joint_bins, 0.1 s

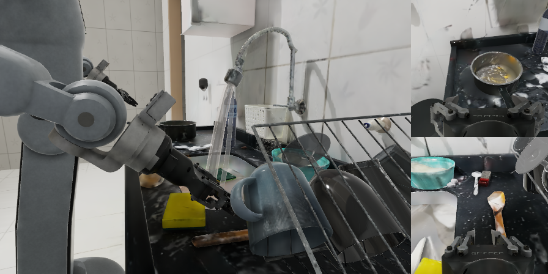R joints -122 49 53 110 50 -13 7, 329 -509 29, 78 -16 -61, -20 -98 1, 31. L joints 129 -72 -75 -135 -27 31 30, 296 356 159, 78 -18 -60, -23 -97 -2, 102. Camera 105 -843 245, 41 89 -20, 91 -42 0

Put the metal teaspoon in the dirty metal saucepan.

140 127 123 124 129 120 130 81 128 128 128 128 128 128 128 255
